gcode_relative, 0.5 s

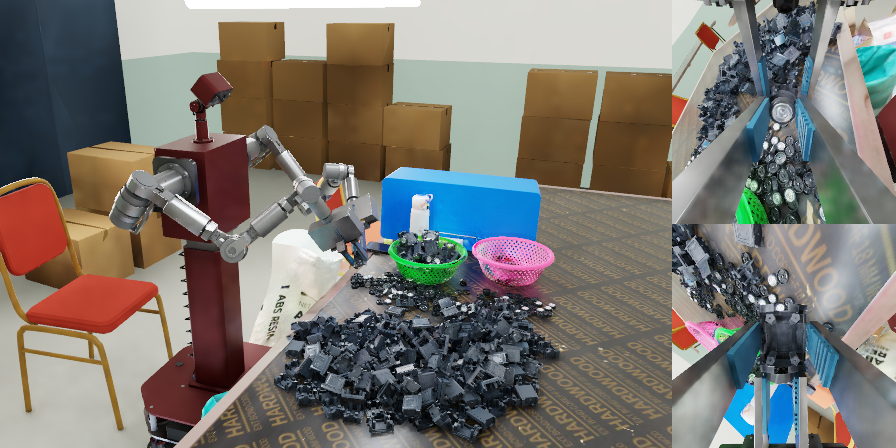R 525 -13 138, 45 35 -82, -87 -2 -49, 40. L 515 24 157, 35 -74 -58, -87 -3 -49, 23. Camera 1034 -1616 863, -32 88 -34, 94 34 0

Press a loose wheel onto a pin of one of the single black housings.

T1 G91 G1 X0.1 Y-0.5 Z-0.3 A0.0 B0.0 C0.0 S0.0
T2 G91 G1 X2.4 Y-6.3 Z-3.7 A-0.1 B-0.2 C0.1 S0.0
